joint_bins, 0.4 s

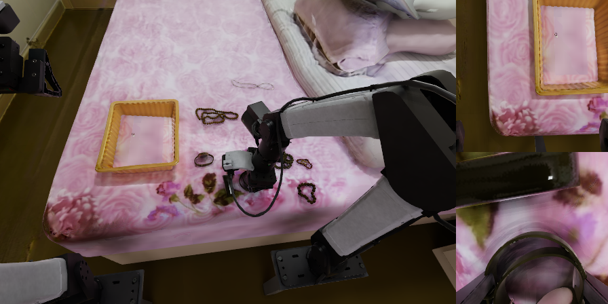R joints 21 92 45 -40 -8 -63, 230 -137 17, 1 15 -99, 99 -10 0, 57. L joints 13 77 97 -84 7 11, 273 288 313, 46 -2 -89, -2 -100 2, 98. Camera -68 14 569, 59 -14 -80, -14 -99 7

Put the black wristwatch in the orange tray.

134 125 155 99 128 135 135 128 128 128 128 128 128 255
